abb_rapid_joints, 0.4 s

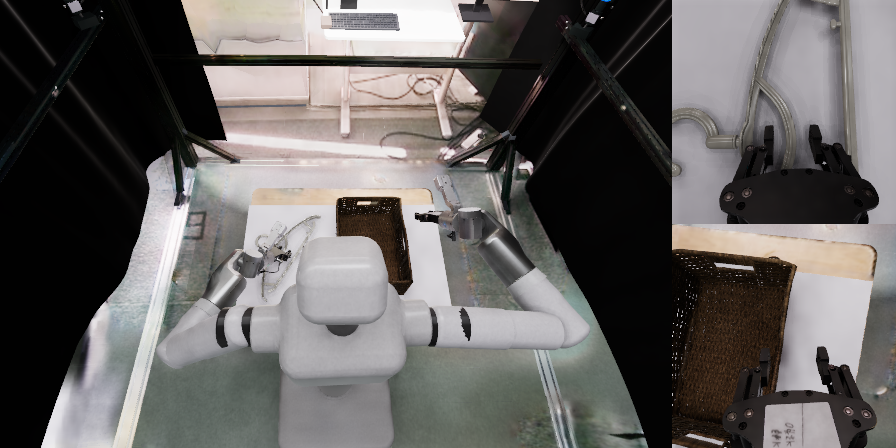R joints -4 82 1 -122 109 47 -28, 429 -299 260, 59 22 -78, 22 -97 -10, 45. L joints 2 45 29 -104 -41 39 2, 404 204 18, 56 -31 -77, -45 -89 3, 33. Camera -178 34 1276, 49 -3 -87, -1 -100 2
T_ROB_R: MoveAbsJ [-4.1,82.1,0.7,-121.8,108.6,47.4,-28.3], vmax, fine, tool0;
T_ROB_R: g_MoveTo 45.1;
T_ROB_L: MoveAbsJ [2.4,45.4,29.1,-104.3,-41.1,39.2,1.6], vmax, fine, tool0;
T_ROB_L: g_MoveTo 33.3;

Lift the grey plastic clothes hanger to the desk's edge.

T_ROB_R: MoveAbsJ [-4.2,82.3,0.5,-121.8,108.8,47.1,-28.1], vmax, fine, tool0;
T_ROB_L: MoveAbsJ [2.0,45.1,29.4,-104.0,-40.9,39.3,1.6], vmax, fine, tool0;
T_ROB_L: g_MoveTo 0.0;
